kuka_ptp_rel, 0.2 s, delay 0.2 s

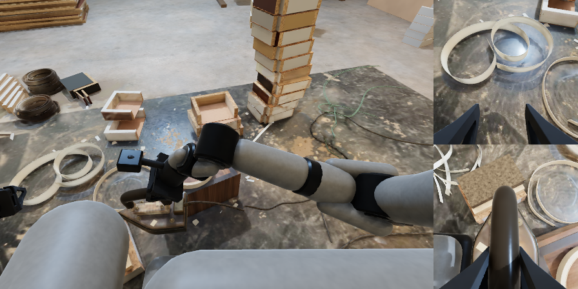R joints -29 9 -67 -119 5 68 -32, 332 217 295, -3 62 -78, 100 6 1, 25. L joints 27 32 58 -106 20 42 -38, 375 619 229, 78 22 -59, 27 -96 0, 44. Torso joints 23. Base. Camera 65 61 740, 69 0 -72, 0 -100 -1

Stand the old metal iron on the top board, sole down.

R: PTP_REL {A1 -0.30, A2 -6.18, A3 -1.38, A4 6.37, A5 -0.52, A6 -1.33, A7 -0.67}
R: GRIP(0.0)
L: GRIP(44.6)
